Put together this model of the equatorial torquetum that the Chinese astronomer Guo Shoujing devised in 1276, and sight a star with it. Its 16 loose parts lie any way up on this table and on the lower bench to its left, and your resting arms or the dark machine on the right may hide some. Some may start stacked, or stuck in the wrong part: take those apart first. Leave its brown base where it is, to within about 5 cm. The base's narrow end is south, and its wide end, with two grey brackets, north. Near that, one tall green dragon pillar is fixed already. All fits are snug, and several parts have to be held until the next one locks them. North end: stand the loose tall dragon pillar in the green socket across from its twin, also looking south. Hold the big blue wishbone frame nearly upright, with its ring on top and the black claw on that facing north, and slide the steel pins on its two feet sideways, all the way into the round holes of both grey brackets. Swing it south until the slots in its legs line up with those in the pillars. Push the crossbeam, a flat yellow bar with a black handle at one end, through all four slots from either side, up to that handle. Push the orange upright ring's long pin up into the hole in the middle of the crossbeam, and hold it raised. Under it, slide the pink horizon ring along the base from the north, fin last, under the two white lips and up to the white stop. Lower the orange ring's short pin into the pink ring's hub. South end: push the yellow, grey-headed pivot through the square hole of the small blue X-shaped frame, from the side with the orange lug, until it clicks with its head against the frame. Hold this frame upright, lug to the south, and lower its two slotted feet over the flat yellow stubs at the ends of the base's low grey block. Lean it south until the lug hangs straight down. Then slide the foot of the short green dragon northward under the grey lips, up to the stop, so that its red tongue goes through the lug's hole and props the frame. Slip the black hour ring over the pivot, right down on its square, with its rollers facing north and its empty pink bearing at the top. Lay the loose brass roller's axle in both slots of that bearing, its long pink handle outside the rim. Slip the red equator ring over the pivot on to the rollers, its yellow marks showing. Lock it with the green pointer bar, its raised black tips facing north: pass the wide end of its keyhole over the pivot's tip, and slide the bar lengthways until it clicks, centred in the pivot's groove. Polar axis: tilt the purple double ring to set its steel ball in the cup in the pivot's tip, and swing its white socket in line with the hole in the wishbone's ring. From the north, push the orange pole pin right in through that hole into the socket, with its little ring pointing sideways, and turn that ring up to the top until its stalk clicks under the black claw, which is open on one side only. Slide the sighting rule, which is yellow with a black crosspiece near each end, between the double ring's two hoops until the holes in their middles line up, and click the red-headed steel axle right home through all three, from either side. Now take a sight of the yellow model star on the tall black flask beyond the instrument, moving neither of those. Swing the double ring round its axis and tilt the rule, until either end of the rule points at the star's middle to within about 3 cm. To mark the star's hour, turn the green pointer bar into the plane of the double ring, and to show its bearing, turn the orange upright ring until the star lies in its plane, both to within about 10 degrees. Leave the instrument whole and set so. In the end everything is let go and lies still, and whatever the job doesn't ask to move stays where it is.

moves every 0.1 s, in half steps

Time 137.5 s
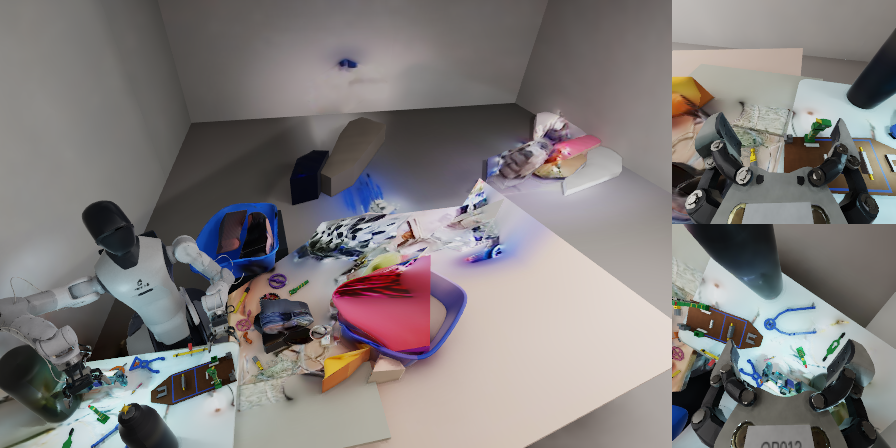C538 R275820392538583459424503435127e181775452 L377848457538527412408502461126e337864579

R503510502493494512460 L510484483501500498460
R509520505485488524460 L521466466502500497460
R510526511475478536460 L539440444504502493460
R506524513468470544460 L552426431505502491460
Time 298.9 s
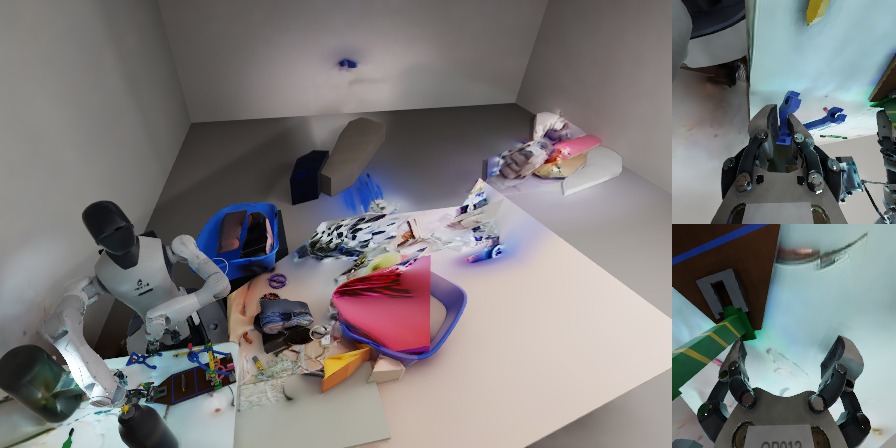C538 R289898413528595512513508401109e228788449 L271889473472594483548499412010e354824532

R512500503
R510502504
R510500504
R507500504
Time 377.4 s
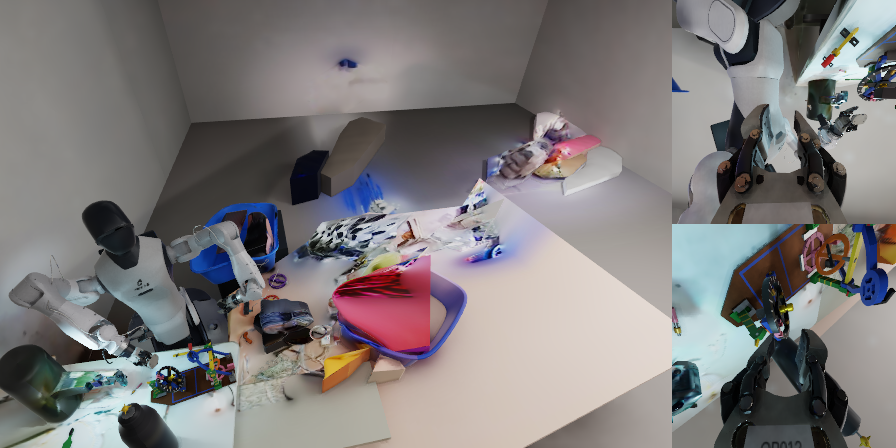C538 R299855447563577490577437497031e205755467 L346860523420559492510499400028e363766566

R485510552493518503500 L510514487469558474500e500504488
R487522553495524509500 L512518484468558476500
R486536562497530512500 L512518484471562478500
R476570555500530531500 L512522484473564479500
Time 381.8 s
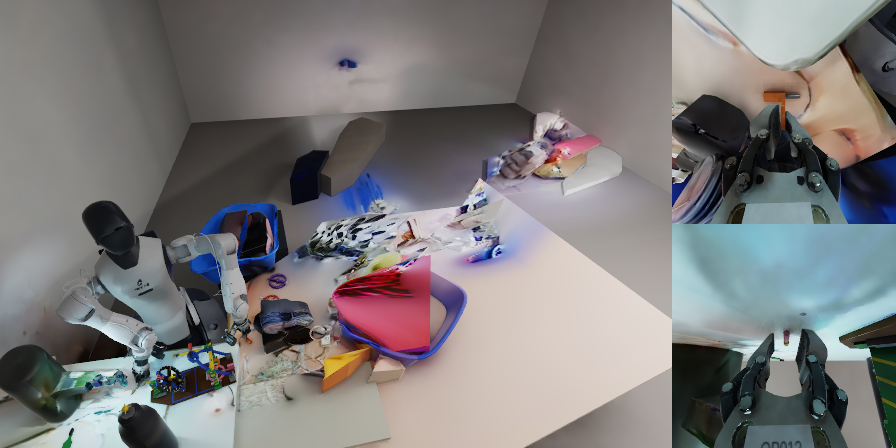C538 R270899446481589459591501458031e240776463 L380903517499600500417499555005e364774554

R498504496500500500468 L499500497500500500495
R499502497500500500468 L500500500500500500495
R499502497500500500480
R498502499500500500493
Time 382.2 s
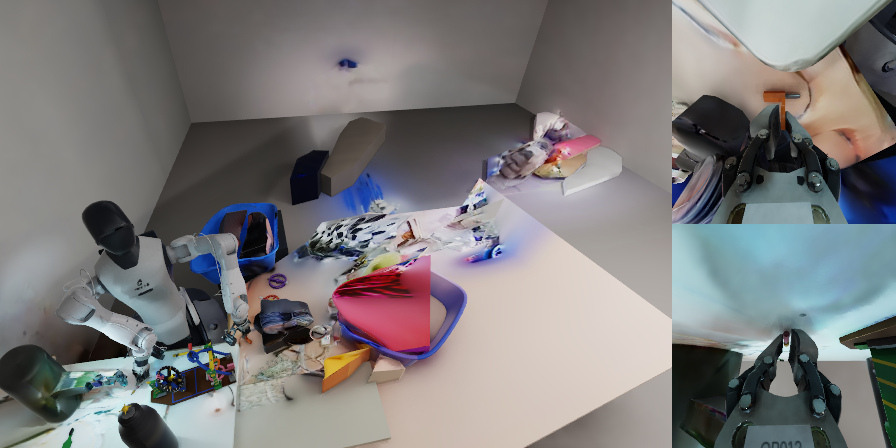C538 R270900446481589459591501458008e240777463 L380903517499600500417499556005e364774554

R498502499500500500493
R498502499500500500493
L501486498
L501472498
L501464498
L500464500
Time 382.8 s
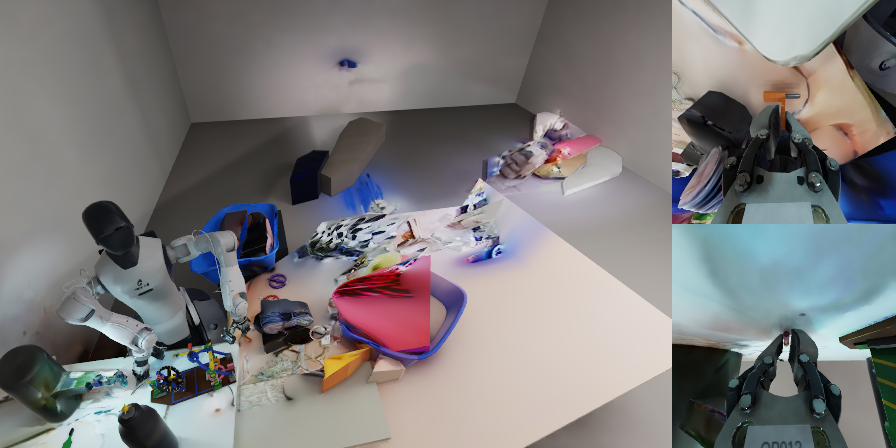C538 R270900445481589459591500458008e240777463 L380898517499600501417499556005e363771556

R500492504 L500464500
R502482508 L503466499
R505472510e487484502 L503480499
R508470510e487482502 L502492501
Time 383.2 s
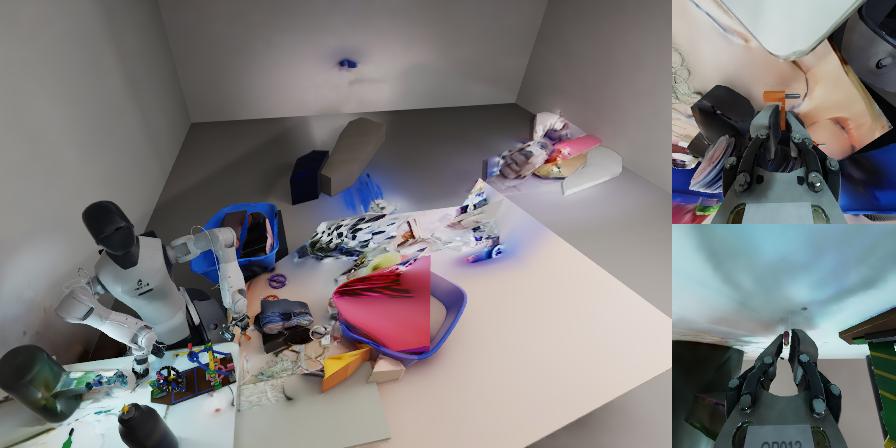C538 R270897447480589459591501458008e239775463 L380893516499600500417499556005e362767558

R508472510
R508472510
R508472510
R506476509
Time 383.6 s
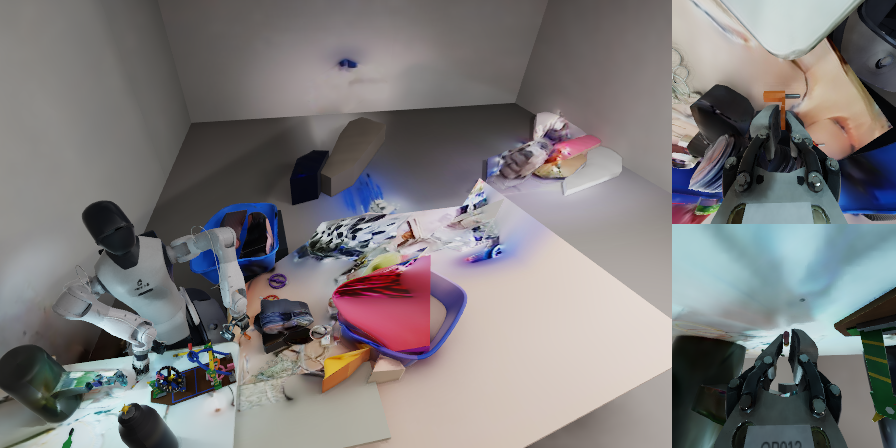C538 R271892449480589460591501458008e237772465 L380893517499600500417499556005e362767558

R506480506
R505482503
R505482503
R504482505
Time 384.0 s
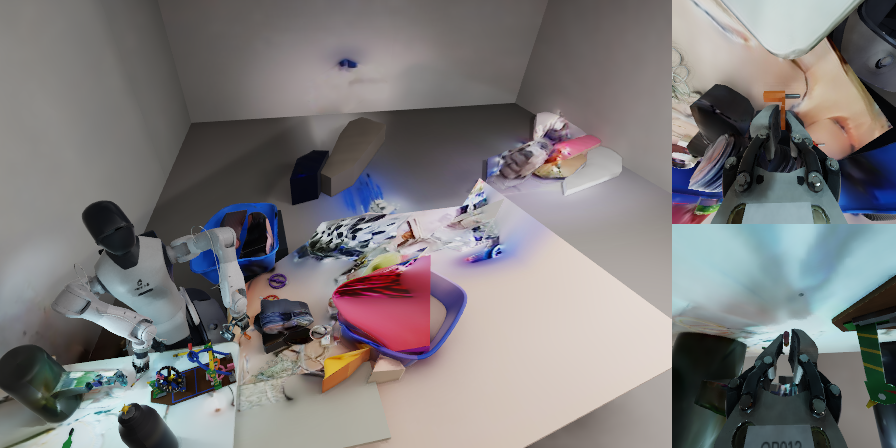C538 R271889450480589459591501458008e237770466 L380893517499600500417499556005e362767558

R506482506
R505488503
R503492502
R500496500
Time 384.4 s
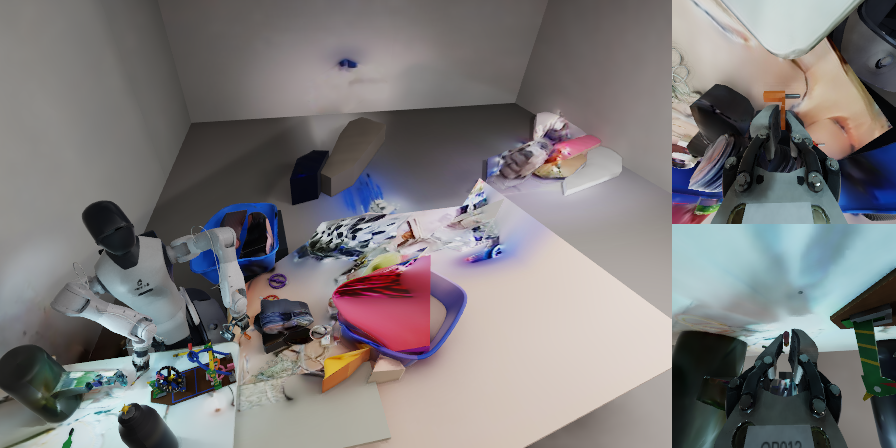C538 R272888451481589459591501458008e236769466 L380893517499600500417499556005e362767558

R502496501
R503496499
R503496499
R503496499
R503496499
R503496499
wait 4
L495502509500488500495
L488504516500476500495
L489504519500476500495
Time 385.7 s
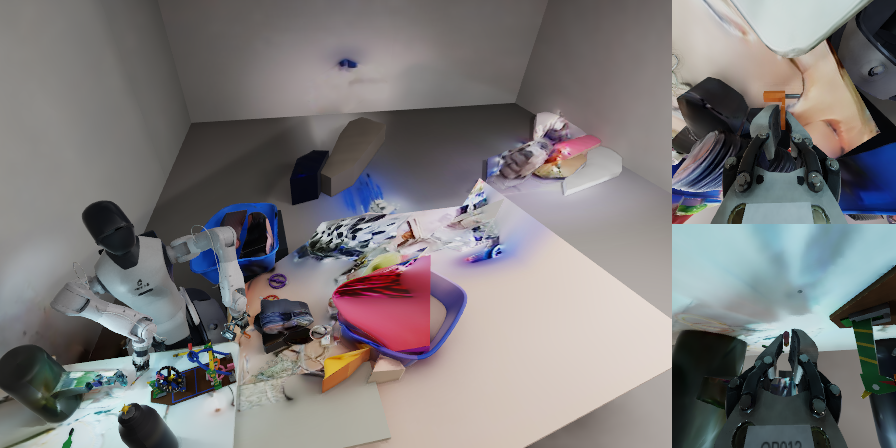C538 R272887451481589459591501458008e236769466 L378893519499600500411499546005e362767559

L490502517499480502495
L491502515500482500495
L491502515500482500495
L489502514500482500495
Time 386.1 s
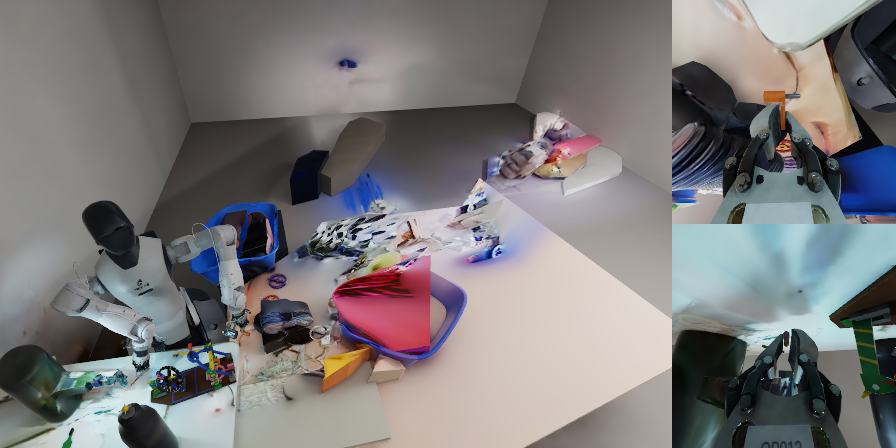C538 R272887451481589459591501458008e236769466 L376893522499600500406499533005e363766562

L491502515500480500495
L489502514500482500495
L491502515500482500495
L491502515500482500495
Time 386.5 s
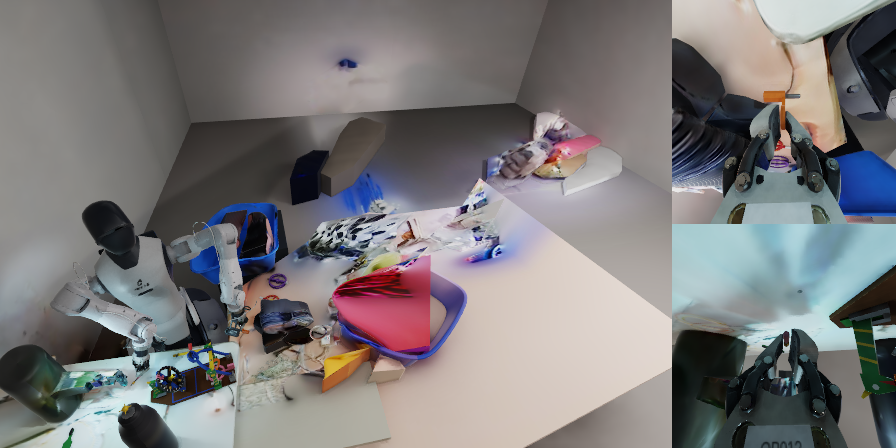C538 R272887451481589459591501458008e236769466 L373894525499600500402499520005e363766564

L491504515500482500495
L488504516500478500495
L487504518500476500495
L481504528499464502495
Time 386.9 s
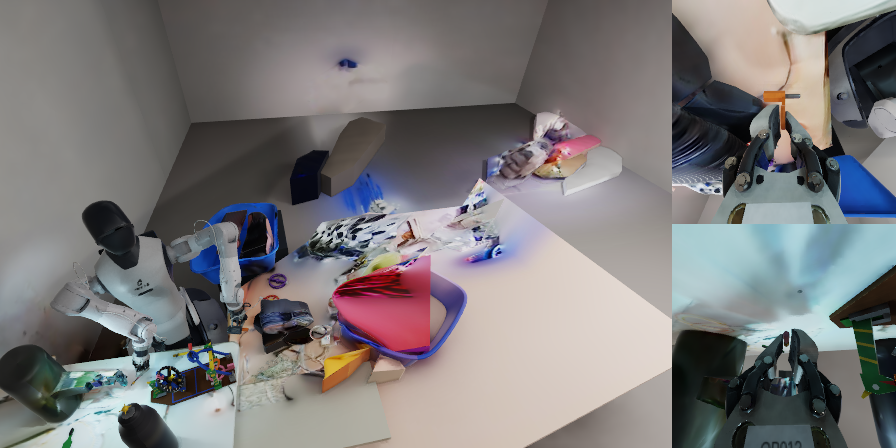C538 R272887451481589459591501458008e236769466 L370895528499600499400499502005e363766567

L477506538499454502495
L471508548500444500495e501496533
L465508549500436500495e500498538
L467508550500438500495
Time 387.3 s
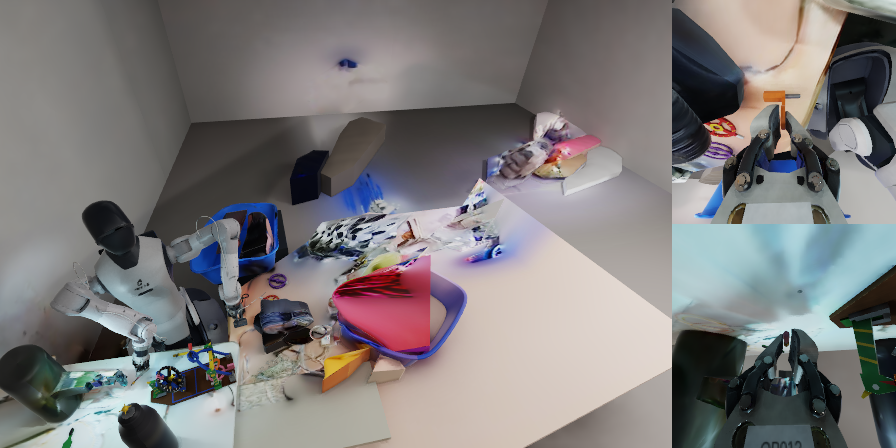C538 R272887451481589459591501458008e236769466 L363896537500600499408499461005e364766575

L467508546499442502495
L474506535499456502495
L479504527499466502495
L487502518500474500495
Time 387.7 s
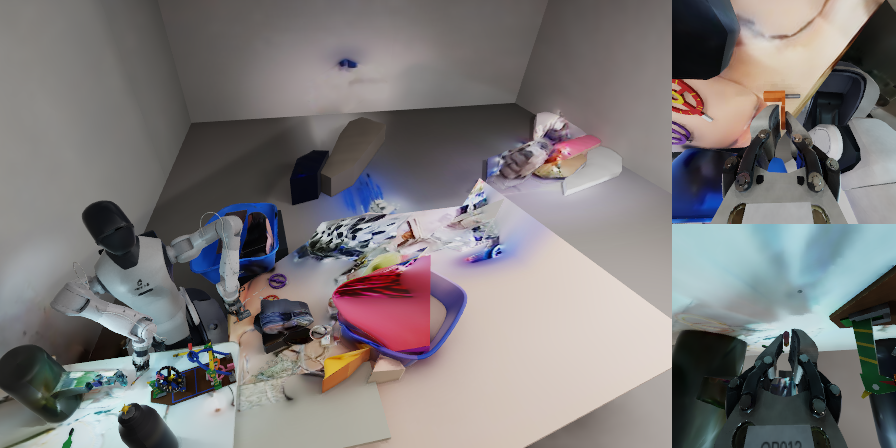C538 R272887451481589459591501458008e236769466 L358897543499600499425499434005e365769584

L489502514500480500495
L492502514498482499495
L492502514498482499495
L492502514500484500495
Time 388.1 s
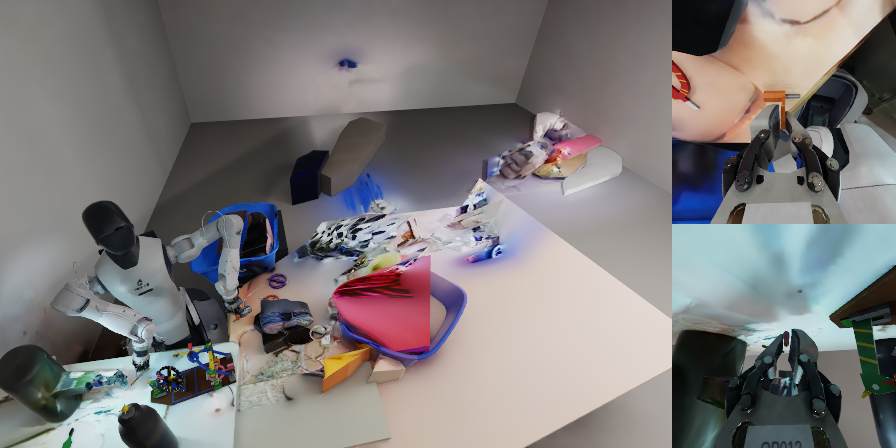C538 R272887451481589459591501458008e236769466 L355898546500600498434498425005e365770588

L494502510500486500495
L497502505498492499495
hold
Le498494492
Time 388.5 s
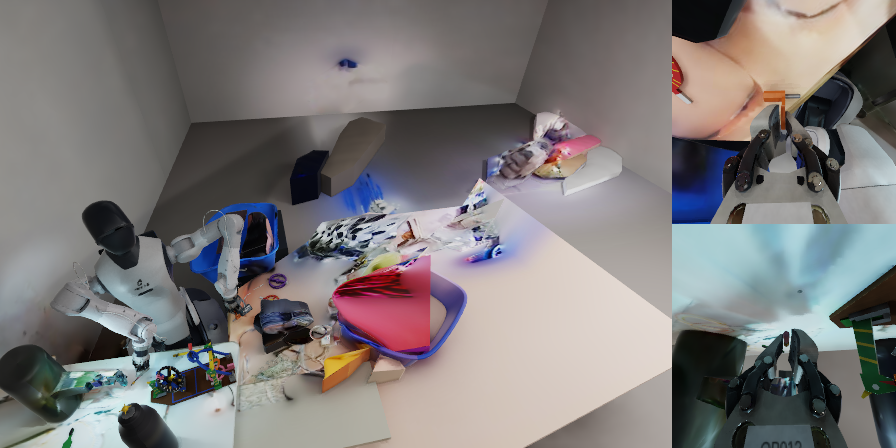C538 R272887451481589459591501458008e236769466 L355898547500600498438498422005e365771591

Le498494492
hold
hold
hold
L501508503
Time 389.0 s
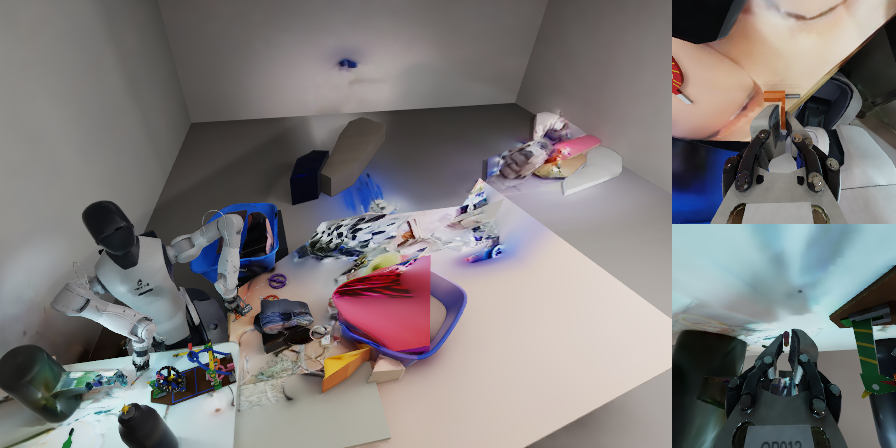C538 R272887451481589459591501458008e236769466 L355898546500600497438498422005e365770590

L502514501
L503518499
L503518499
L503514499
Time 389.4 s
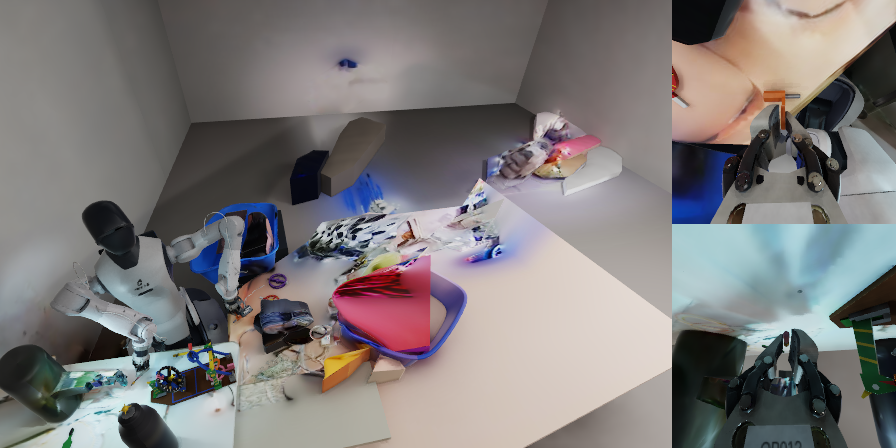C538 R272887451481589459591501458008e236769466 L355901547500600498438498422005e366773589

L503510499
L503506499
L501506498
L502504497500500500514
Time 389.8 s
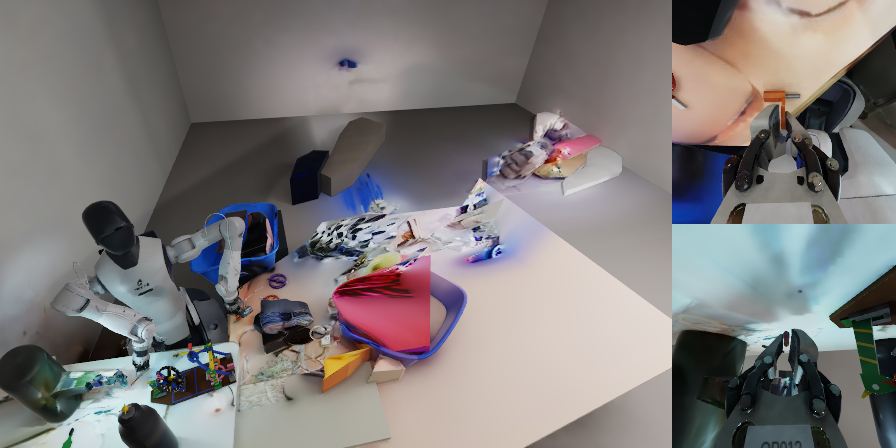C538 R272887451481589459591501458008e236769466 L355903547500600498438498422006e367774589

L504502498500500500512
L503500499500500500510
hold
hold
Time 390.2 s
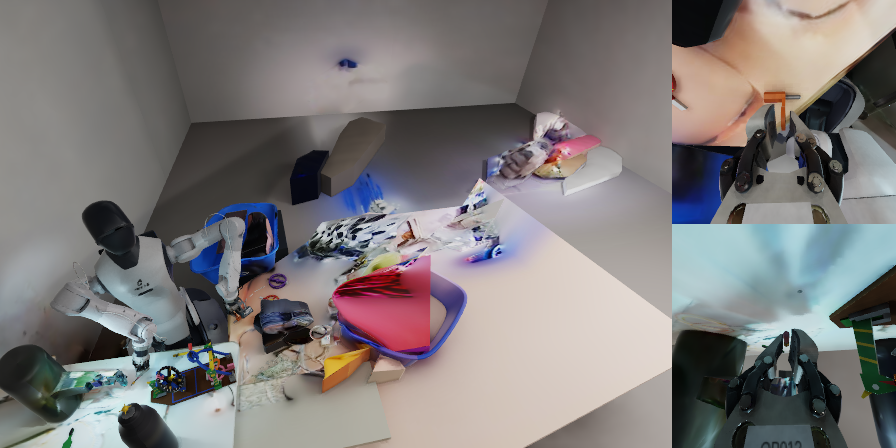C538 R272887451481589459591501458008e236769466 L355903547500600498438498422016e367774589

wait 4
L500480500
L500460500
L499448497
L501448498
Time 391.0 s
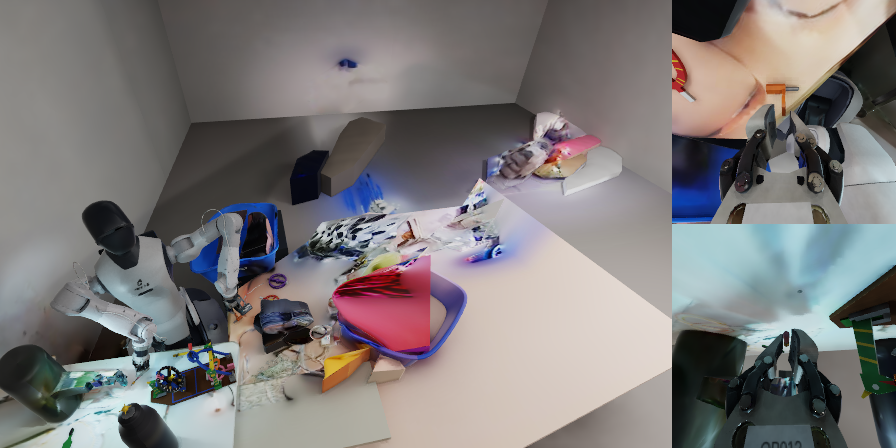C538 R272887451481589459591501458008e236769466 L355895547500600498438498422016e364768590

L501470498
L503490499
hold
hold
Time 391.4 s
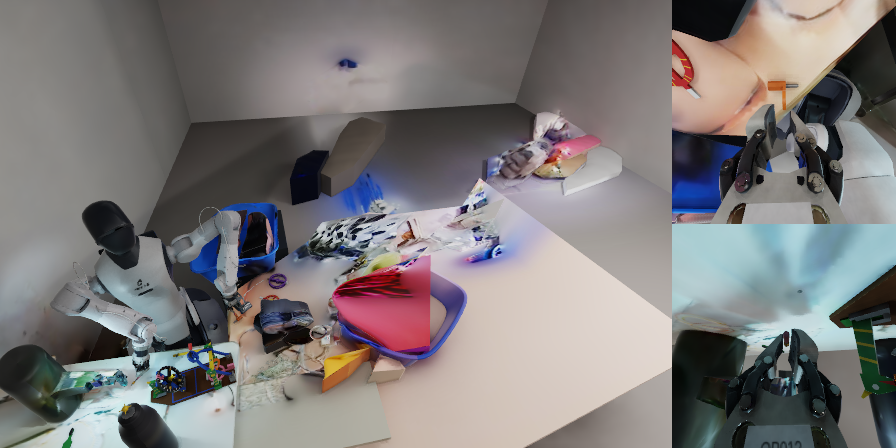C538 R272887451481589459591501458008e236768466 L355893547500600498438498422016e362765591

hold
R515494509499492497493
R532490517500482493493
R541476532502468492493
R540466541505460491493
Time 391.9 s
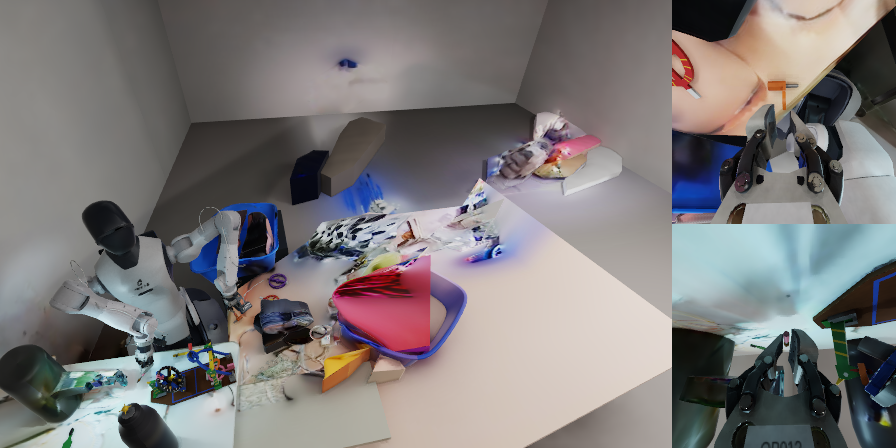C538 R278884455491590457596497474008e234766467 L355893547500600498438498422016e362765591

R544452548508448491493
R543444552510438492493
R541444548514434497493
R538448545514434499493
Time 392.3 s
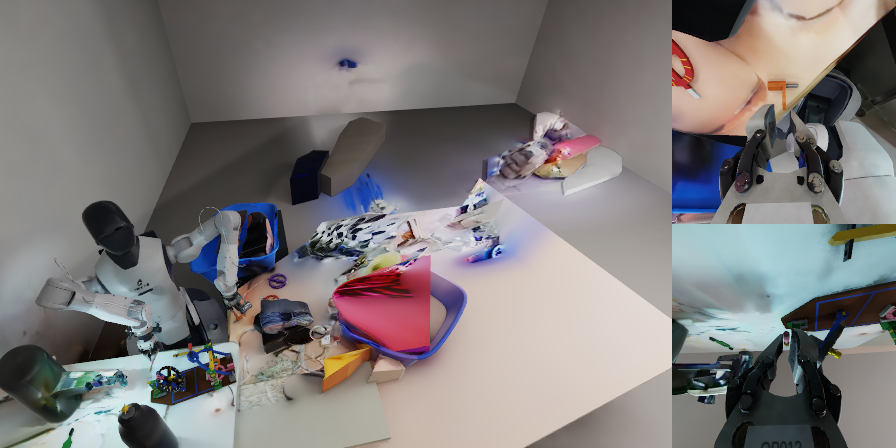C538 R286873464512593465598494518008e224762465 L355893547500600498438498422016e362765591

R537456535515434502493
R533462530516434505493
R531472522513436510493e480498495
R531476514511436513493e508474529
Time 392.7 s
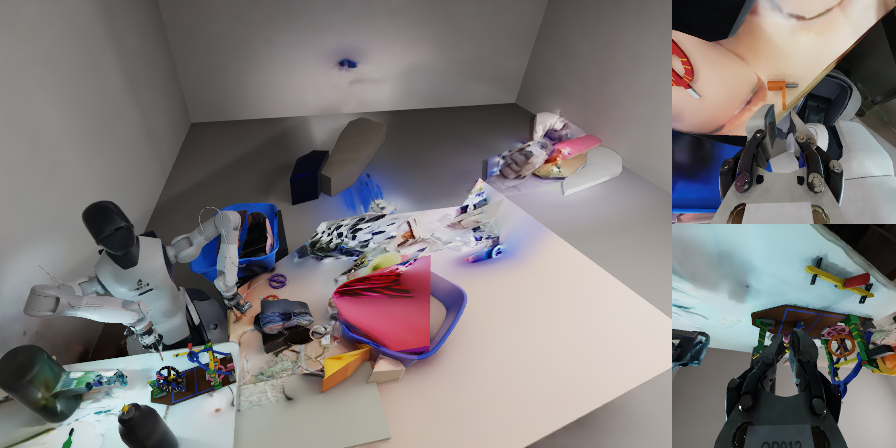C538 R292866470521596483578494562008e216763460 L355893547500600498438498422016e362765591

R527478498503432518493
R526482485499434521493
R525490482495436523493
R524492477493438524493
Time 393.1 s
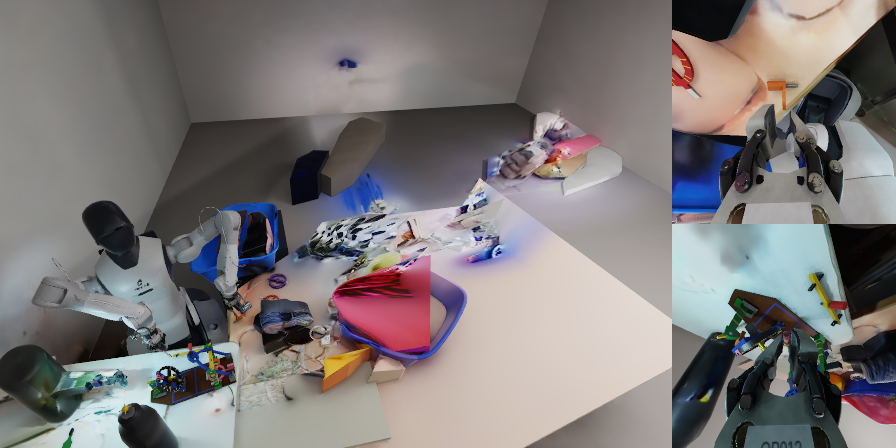C538 R296863469514599491545502589008e222760466 L355893547500600498438498422016e362765591

R521494473489438526493e563496543
R522498469488440528493e567504541
R520496460487440532493
R518496455488442535493
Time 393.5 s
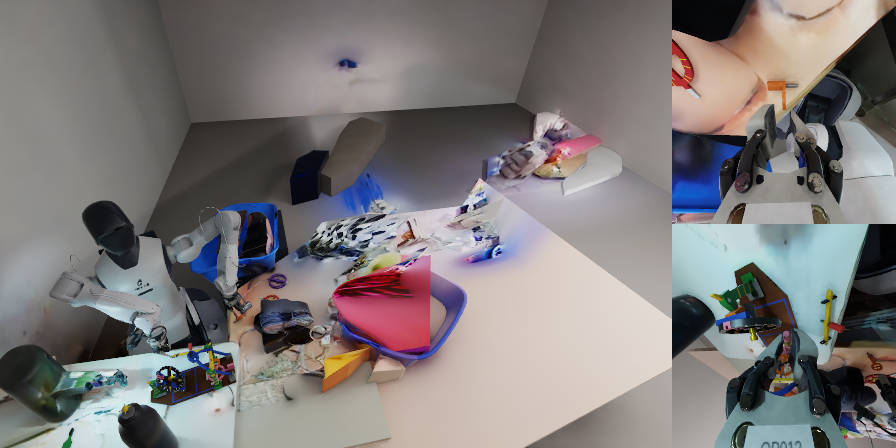C538 R300861462496599485493514599008e235761474 L355893547500600498438498422016e362765591

R517494445487444537493
R515492434486444538493
R509488416486454534493
R504486409485464528493
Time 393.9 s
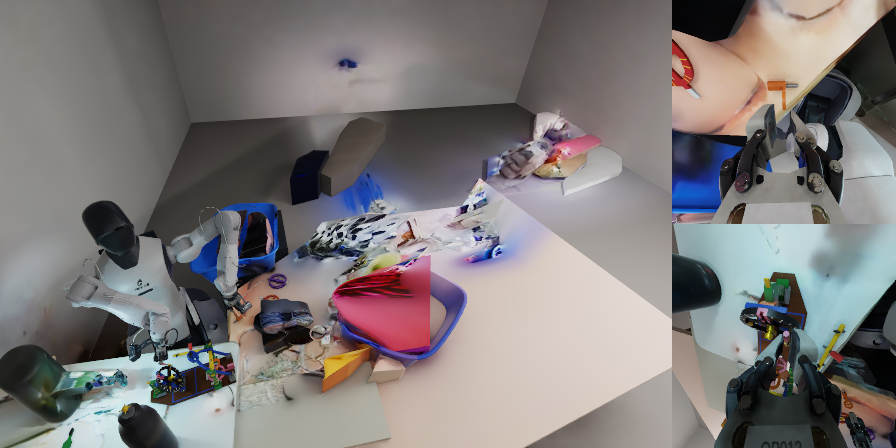C538 R302858448479594471453516587008e245768476 L355893547500600498438498422016e362765591

R498488423486480519493
R496494446485490512493
R496498472491496506493
R495502492
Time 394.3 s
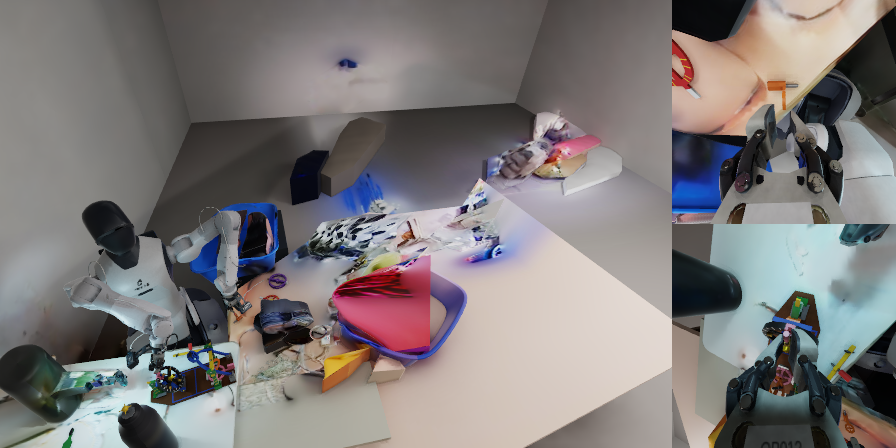C538 R302856438475590463446519582008e248771476 L355893547500600498438498422016e362765591

hold
R496502500
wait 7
R497500498
R493502496
